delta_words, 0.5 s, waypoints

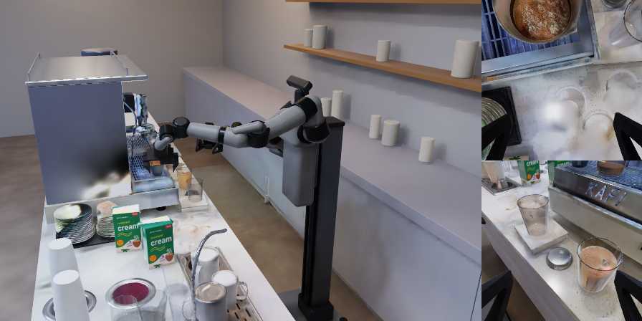R -176 704 2067, -37 28 -89, -92 0 38, 89. L -318 645 1654, -7 92 40, 99 1 17, 89. Base. Camera 873, 0 34 94, 100 0 0

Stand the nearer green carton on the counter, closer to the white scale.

R right 0 tipaway 0 open 1 L right 36 down 11 near 101 tipnear 21 cw 22 open 1 B500500500
